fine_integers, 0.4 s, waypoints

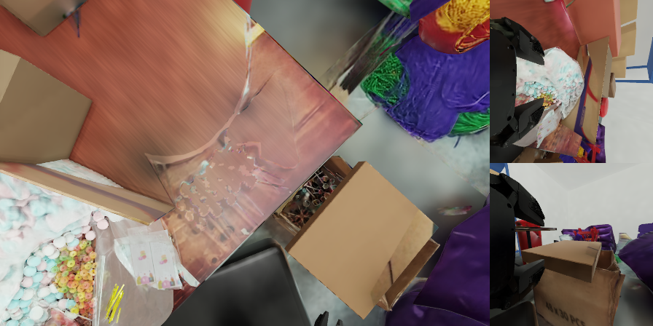R -49 -326 -68, 73 -66 -17, -13 12 -98, 82. L 268 442 269, 76 -33 -57, -39 -92 2, 82. Camera 433 -155 841, 2 -9 -100, -36 -93 8
-4882,-32615,-6843,-8368,18959,-15893,8240,26782,44156,26878,25689,-5069,13458,8240

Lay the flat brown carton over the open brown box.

done
